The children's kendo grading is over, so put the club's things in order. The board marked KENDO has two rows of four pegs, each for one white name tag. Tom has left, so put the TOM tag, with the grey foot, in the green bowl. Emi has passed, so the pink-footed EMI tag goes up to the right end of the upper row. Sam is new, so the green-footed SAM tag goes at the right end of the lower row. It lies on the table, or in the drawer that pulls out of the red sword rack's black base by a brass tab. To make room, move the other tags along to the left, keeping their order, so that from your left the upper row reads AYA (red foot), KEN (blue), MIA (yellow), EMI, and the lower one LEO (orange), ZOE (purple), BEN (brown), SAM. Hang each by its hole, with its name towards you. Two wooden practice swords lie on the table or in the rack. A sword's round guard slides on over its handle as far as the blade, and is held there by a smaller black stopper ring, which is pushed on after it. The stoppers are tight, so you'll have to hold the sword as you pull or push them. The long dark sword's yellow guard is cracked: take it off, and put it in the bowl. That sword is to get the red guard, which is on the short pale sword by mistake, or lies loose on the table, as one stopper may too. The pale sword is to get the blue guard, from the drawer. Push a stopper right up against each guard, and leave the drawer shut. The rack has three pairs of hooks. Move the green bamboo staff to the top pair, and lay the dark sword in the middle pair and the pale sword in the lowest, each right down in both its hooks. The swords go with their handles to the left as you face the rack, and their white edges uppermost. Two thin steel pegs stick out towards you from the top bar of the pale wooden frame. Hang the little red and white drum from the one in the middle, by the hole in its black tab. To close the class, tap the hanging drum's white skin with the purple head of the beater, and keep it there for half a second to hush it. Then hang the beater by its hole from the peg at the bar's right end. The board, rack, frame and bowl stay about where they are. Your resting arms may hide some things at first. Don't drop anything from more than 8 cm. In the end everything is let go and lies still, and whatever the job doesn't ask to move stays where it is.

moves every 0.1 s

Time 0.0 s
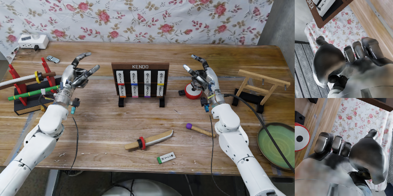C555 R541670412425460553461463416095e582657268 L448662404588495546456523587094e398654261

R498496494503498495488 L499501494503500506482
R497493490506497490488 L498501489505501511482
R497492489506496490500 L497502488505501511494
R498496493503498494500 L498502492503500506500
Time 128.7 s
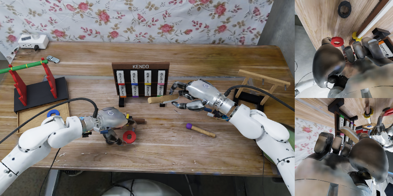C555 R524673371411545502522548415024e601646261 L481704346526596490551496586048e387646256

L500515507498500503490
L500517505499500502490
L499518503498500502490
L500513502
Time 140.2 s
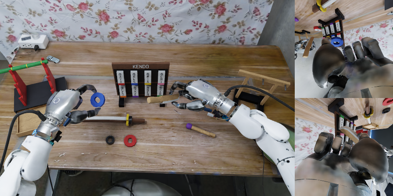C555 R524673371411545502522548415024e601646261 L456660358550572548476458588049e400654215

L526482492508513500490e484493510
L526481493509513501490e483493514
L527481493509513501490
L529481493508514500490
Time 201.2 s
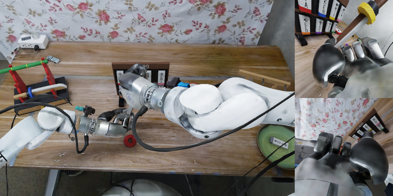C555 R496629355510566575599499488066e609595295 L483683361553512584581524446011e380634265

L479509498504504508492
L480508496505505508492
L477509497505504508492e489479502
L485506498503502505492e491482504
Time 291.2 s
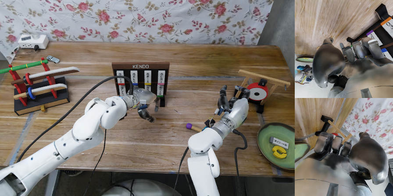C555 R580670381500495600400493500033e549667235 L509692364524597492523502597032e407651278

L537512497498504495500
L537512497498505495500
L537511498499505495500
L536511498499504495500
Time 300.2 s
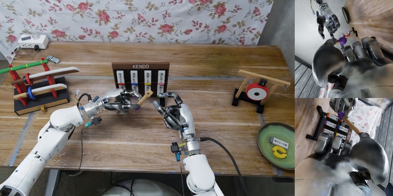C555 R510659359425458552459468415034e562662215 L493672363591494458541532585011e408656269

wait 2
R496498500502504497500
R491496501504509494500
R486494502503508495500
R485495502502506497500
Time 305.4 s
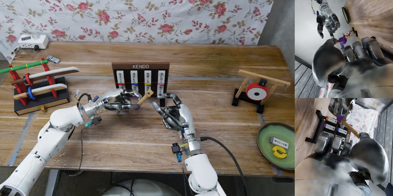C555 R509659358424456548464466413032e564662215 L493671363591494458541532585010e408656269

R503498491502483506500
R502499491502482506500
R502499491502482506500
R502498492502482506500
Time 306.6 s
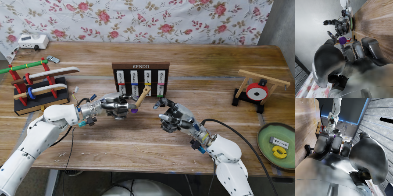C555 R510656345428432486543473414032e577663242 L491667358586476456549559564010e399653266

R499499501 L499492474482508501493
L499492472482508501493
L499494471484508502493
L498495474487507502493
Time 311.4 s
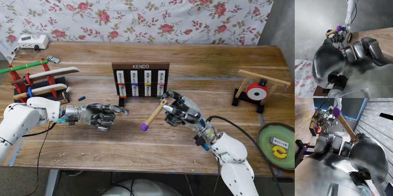C555 R515645347428431492535474410017e580662236 L478663350582464456551581528027e389642270

R535491498498509499490 L468505521505492506500
R535492499498509499490 L468507519504492507500
R535493500498510499490 L468506519504492507500
R535494500498512499490 L468506519504492507500
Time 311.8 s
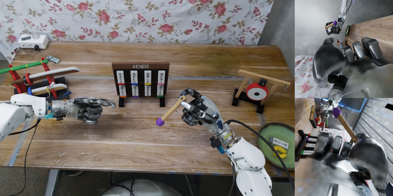C555 R527642348427431502523472407017e583660228 L468664356588472462542583537027e385639268

R536496500498512499490 L468506520504492507500
R536498500497513499490 L468506520504492507500
R536499501497514499490 L468505519505492506500
R535500500497514499490 L469506519504492506500
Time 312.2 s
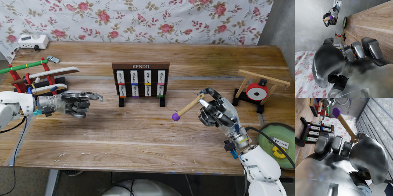C555 R541640349428433518505469405017e584657219 L456665364594482470531583546027e382636266

R535501500498515499490 L468507519504492507500
R535503501498516499490 L468505519504492507500
R535505501497516499490 L468505519504492507500
R535505501497517499490 L468505519504492506500
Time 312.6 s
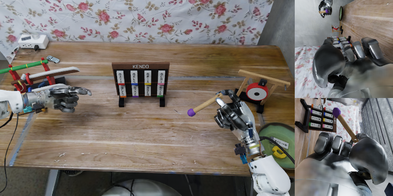C555 R557642351434436539481465408017e580655211 L443667372598493481516582554027e380634265

R534505501497517499490 L468505519504492506500
R533506502497517500490 L468506519504492507500
R534506502497517499490 L469506519504492507500
R534506502497517499490 L469505519504492506500
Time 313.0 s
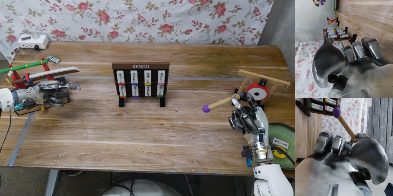C555 R571645353445439557459461418017e575655205 L432669380600503491503580560027e379632265

R534505502497517499490 L469505518504492506500
R533505502497517499490 L480504511503495504500
R533504502497517499490 L491502503
R533505503498517499490 L497502500
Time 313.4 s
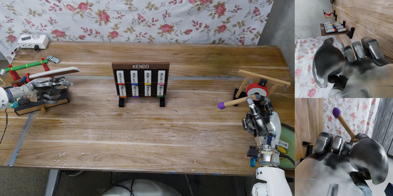C555 R584647354457443570441459430017e570655203 L426669383600507497497577563027e378632264

R533505503498517499490 L498502500
R534504504498517500490 L498502500
R533505504497517500490 L498502500
R532503505498517499490 L498502500
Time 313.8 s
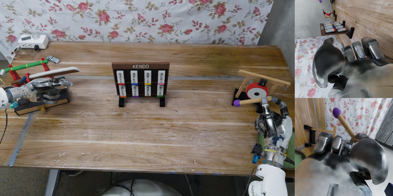C555 R600650356477447582423458452017e564658206 L425670383600507497496578563027e378632264

R532503505498517499490
R531505506498517499490
R531508506497518500490
R525514507497518500490
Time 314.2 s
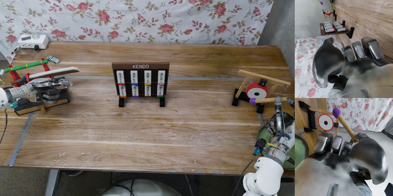C555 R612653357496451587413458472017e560661211 L425670383600507497496578563027e378632264

R519519508498518499490
R510525508498516500490
R503524508499513501490
R499521507499510501490
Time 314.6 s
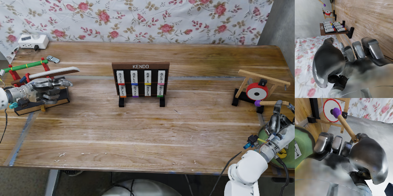C555 R618662359517454587409460496017e552665222 L425670383600507497496578563027e378632264

R498512506499506501490
R497510505500504500490
R498510503500505500490
R498513503499505500490
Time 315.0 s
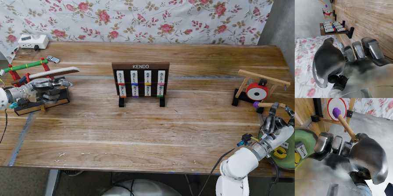C555 R618667360524455586408460504017e549666227 L425670383600507497496578563027e378632264

R497509504499504500490e499502509
R498508504500503500490e500501508
R497504503e506501503 Le498497499
R498505502500502500490
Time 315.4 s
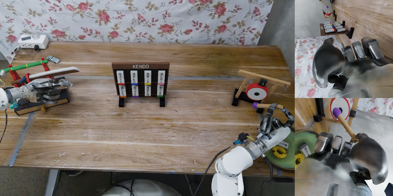C555 R618669360527455585409460508017e549667230 L425670383600507497496578563027e378632264

R498506503499502500490
R498508504499502500490
R498504502
R498501502e494500503
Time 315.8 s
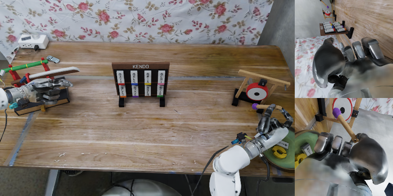C555 R618671361529456585409461511017e549667232 L425670383600507497496578563027e378631264

R498500501
hold
hold
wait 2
R505501509500501499490
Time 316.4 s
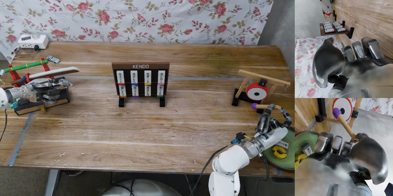C555 R617671361529456585409461511017e548667232 L425670383600507497496578563027e378631264

R509501516499501497490
R509500516499501497490
R508499513
R506500512500500499490e498501516
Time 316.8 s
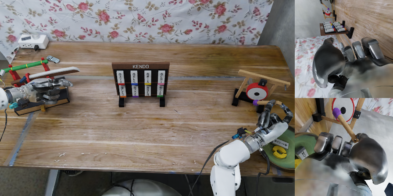C555 R620672367529456585408464512017e550668239 L425670383600507497496578563027e378631264

R505500509e496500513
R504501507
R504501506
R503500506
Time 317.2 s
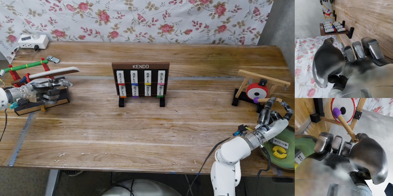C555 R622672370529455585408464512017e549668242 L425670383600507497496578563027e378631264

R503500506
R503500507
R503500507
R502500504
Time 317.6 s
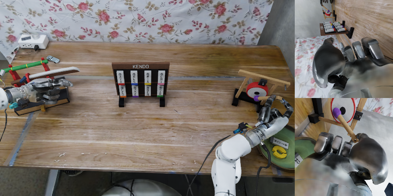C555 R622672372528455585408464512017e550668245 L425670383600507497496578563027e378631264

hold
hold
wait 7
R496499490
R492498481
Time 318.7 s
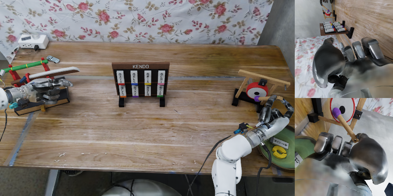C555 R622672370529455585407464512017e550668243 L425670383600507497496578563027e378631264

R494500483494502498490
R498502490488502496490
R504499501485502495490
R508499507484503495490
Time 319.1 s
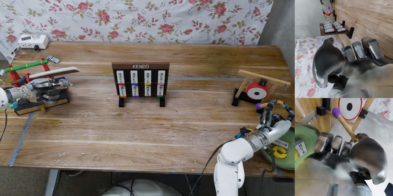C555 R622673368529467590406471519017e549668238 L425670383600507497496578563027e378631264

R510497511484503495490
R509495512485503495490e498500514
R509494512485503494490e498500517
R510497512485503495490
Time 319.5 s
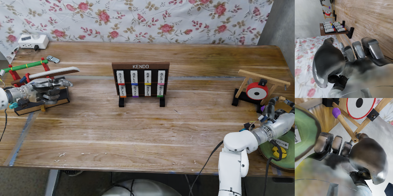C555 R627674372532489594406486530017e550668243 L425670383600507497496578563027e378631264

R510496512486503496490
R508494511488502496490
R504494510491501496490
R502496507496501498490e497499510
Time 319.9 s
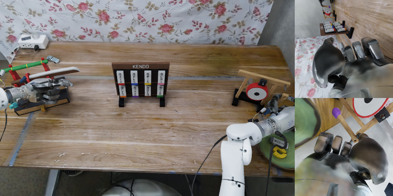C555 R630674375534502594406496534017e552668248 L425670383600507497496578563027e378631264

R501497506496500499490e495499510
R503501505493501499490
R505499505492502497490
R504496508493501497490
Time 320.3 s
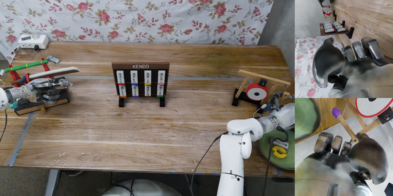C555 R632674377536510593407502536017e552667253 L425670383600507497496578563027e378631264

R501498507496500498490
R500498504
hold
hold
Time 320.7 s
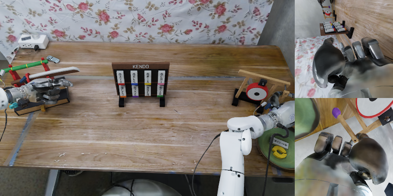C555 R632674378536512592407504536017e553667255 L425670383600507497496578563027e378631264

R499498500
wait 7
R501501502
R502501504
R503501506
R503501507500499499490
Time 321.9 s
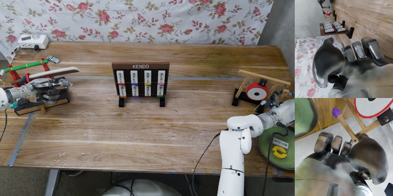C555 R633673380536512593407505536017e553667255 L425670383600507497496578563027e378631264

R503501506
R503502505
R503502505
R504501505
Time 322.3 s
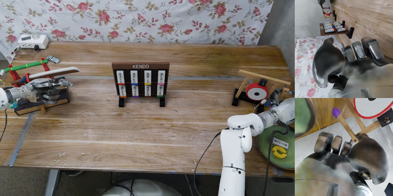C555 R634674382535512593407506535017e554666257 L425670383600507497496578563027e378631264

R503501505
R503500505
R502501504e496499506
R501500502e495499504
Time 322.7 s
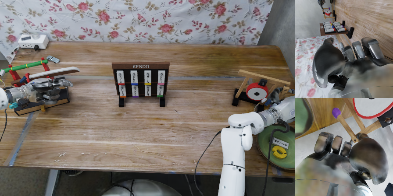C555 R634674383535511593406506535017e554666259 L425670383600507497496578563027e378631264

hold
hold
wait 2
R502501503
R503501505
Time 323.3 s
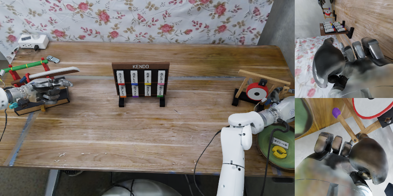C555 R634674384535511593406506535017e554666259 L425670383600507497496578563027e378631264

R503501506
R503501506
R502501504
R502501501
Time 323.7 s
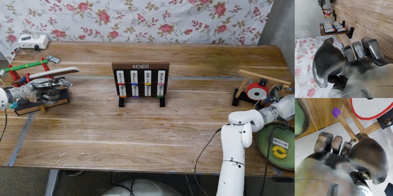C555 R635674386535511593406506535017e554666261 L425670383600507497496578563027e378631264

hold
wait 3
R500500500500500500516
R500500500500500500516
R500500500500500500513
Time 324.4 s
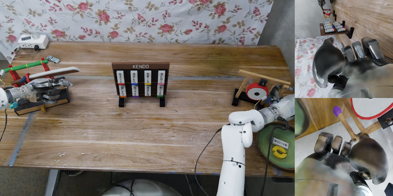C555 R635674386535511593406506535027e554666261 L425670383600507497496578563027e378631264

hold
hold
hold
hold
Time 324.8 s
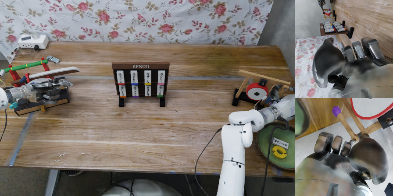C555 R635674386535511593406506535028e554666261 L425670383600507497496578563027e378631264

hold
hold
R494498486
R488496473
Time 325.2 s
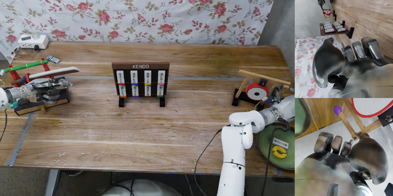C555 R635673383536511593407506535028e554666259 L425670383600507497496578563027e378631264

R490499479
R490501481
R488498477
R487497474
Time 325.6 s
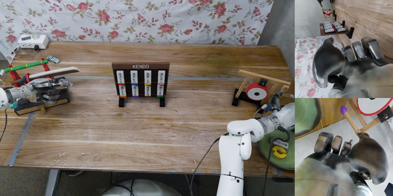C555 R631672374536511593407506535028e551667250 L425670383600507497496578563027e378631264

R489499477
R491499482
R494500490
R494500492
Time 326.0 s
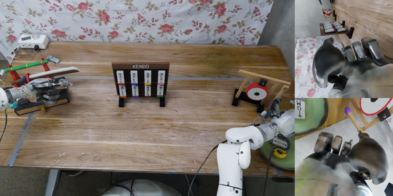C555 R629671368536511593407506535028e549668244 L425670383600507497496578563027e378631264

R495498492
R495498491
R495499492
R495500493
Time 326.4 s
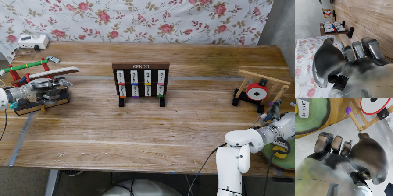C555 R627671365535511593407506535028e548668241 L425670383600507497496578563027e378631264

R495500493e503500491
R496499492e503500491
R497498495
R498499498
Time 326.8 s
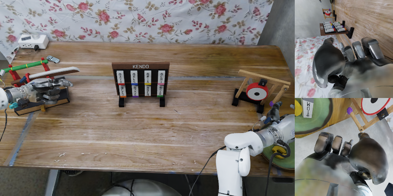C555 R626670363535511593407506535028e549668238 L425670383600507497496578563027e378631264

hold
hold
hold
hold
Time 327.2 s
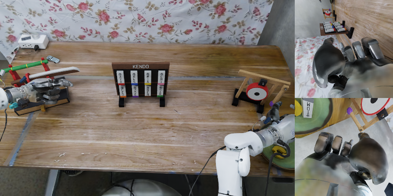C555 R626670363535511593406506535028e549668238 L425670383600507497496578563027e378631264

hold
hold
hold
hold
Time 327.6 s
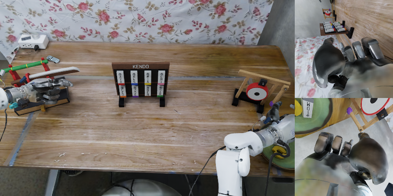C555 R626670363535511593406506535028e549668238 L425670383600507497496578563027e378631264

hold
hold
hold
hold
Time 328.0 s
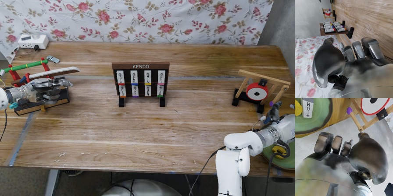C555 R626670363535511593406506535028e549668238 L425670383600507497496578563027e378631264

done
